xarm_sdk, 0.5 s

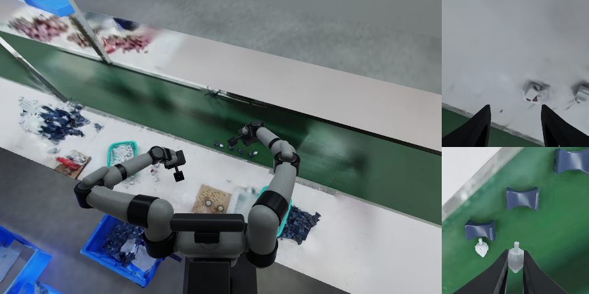R 541 -160 69, 2 0 -100, 89 45 1, 12. L 411 208 101, 25 8 -97, -33 94 -1, 42. Camera -136 -44 1198, 50 2 -86, 0 -100 -2
right.set_servo_cartesian([540.6, -160.0, 69.5, 179.1, 0.7, 116.9])
right.set_gripper_position(110)
left.set_servo_cartesian([411.3, 207.7, 101.4, -179.4, 15.0, -160.5])
left.set_gripper_position(399)

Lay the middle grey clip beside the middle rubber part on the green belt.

right.set_servo_cartesian([545.9, -157.9, 42.5, 179.9, -0.2, 119.9])
right.set_gripper_position(87)
left.set_servo_cartesian([411.4, 207.7, 101.5, -179.4, 15.1, -160.4])
left.set_gripper_position(406)
